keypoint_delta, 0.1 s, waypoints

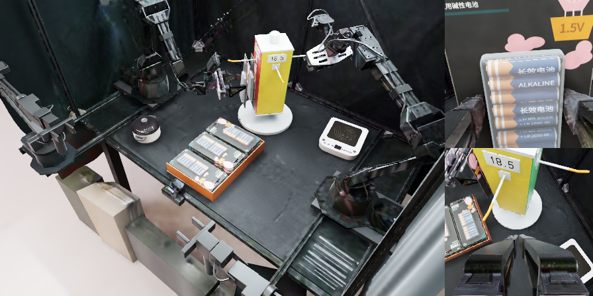R 284 607 921, -28 80 53, 89 1 45, 0. L 74 771 1074, 99 1 15, 15 3 -99, 50. Camera 963, 0 73 69, 100 0 0

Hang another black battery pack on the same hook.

R499500500502502500502502499 L512498503498501514502503488
